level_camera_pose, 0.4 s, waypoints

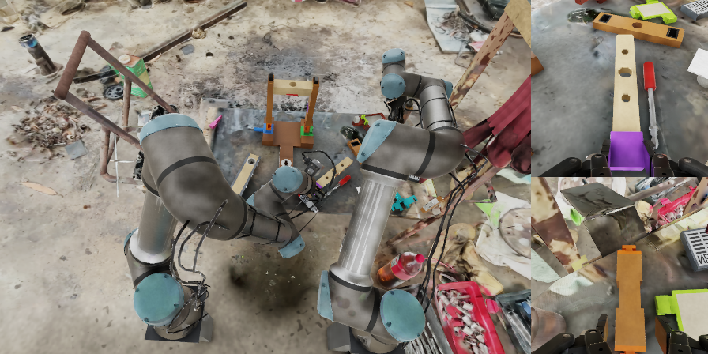R 580 928 863, 36 90 -23, -54 0 -84, 52. L 207 962 576, 43 81 39, 67 1 -74, 36. Camera 1015, 2 84 54, 100 -2 0
R645732466536590477446500416052 L552741394543581539567501426036

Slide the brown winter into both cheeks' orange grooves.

L517721405551581530550500414000
